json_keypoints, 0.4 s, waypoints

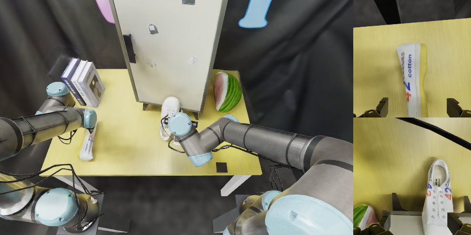R 381 -50 257, 53 -4 -84, 12 99 2, 88. L 392 469 134, -10 2 -99, 9 100 1, 87. Camera -97 -23 1053, 54 0 -84, 1 -100 1
{"right": {"points": [317.4, -44.2, 358.1, 374.9, -102.9, 255.4, 387.9, 3.8, 258.0]}, "left": {"points": [404.0, 466.6, 253.5, 396.6, 522.7, 134.8, 387.2, 415.8, 133.4]}}

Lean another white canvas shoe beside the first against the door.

{"right": {"points": [300.7, -86.3, 418.8, 358.5, -143.1, 315.3, 368.7, -36.1, 318.1]}, "left": {"points": [403.0, 466.0, 253.1, 396.3, 523.1, 134.8, 386.6, 415.9, 132.6]}}
